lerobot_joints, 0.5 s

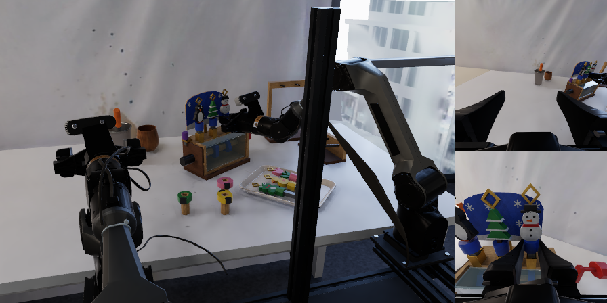R joints 17 128 -72 -12 -48 7, 531 -16 150, 84 54 -9, 54 -84 0, 24. L joints 4 -2 -1 1 13 -6, 181 327 222, 98 15 -11, 15 -99 2, 100. Camera -578 232 528, 90 -20 -40, -22 -98 0
{"right_j1.pos": 17.3, "right_j2.pos": 128.4, "right_j3.pos": -72.0, "right_j4.pos": -11.5, "right_j5.pos": -47.7, "right_j6.pos": 7.3, "right_grip.pos": 24, "left_j1.pos": 4.1, "left_j2.pos": -1.7, "left_j3.pos": -1.1, "left_j4.pos": 1.1, "left_j5.pos": 12.6, "left_j6.pos": -5.8, "left_grip.pos": 100}

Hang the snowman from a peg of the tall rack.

{"right_j1.pos": 17.0, "right_j2.pos": 120.7, "right_j3.pos": -73.8, "right_j4.pos": -14.4, "right_j5.pos": -38.9, "right_j6.pos": 10.8, "right_grip.pos": 20, "left_j1.pos": 4.1, "left_j2.pos": -1.7, "left_j3.pos": -1.1, "left_j4.pos": 1.1, "left_j5.pos": 12.6, "left_j6.pos": -5.8, "left_grip.pos": 100}
